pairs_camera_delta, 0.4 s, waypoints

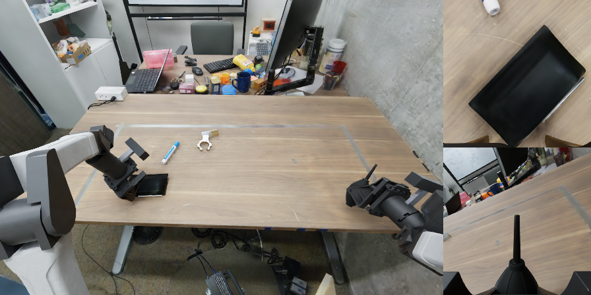R 399 134 621, -13 -50 86, 91 28 31, 40. L -324 151 702, 22 52 82, 71 49 -51, 74. Camera 633, 0 -69 -72

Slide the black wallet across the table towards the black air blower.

R: grip=-25 | L: position x=-7 y=+4 z=+7 rotation rx=+1.1 ry=-0.8 rz=+0.7
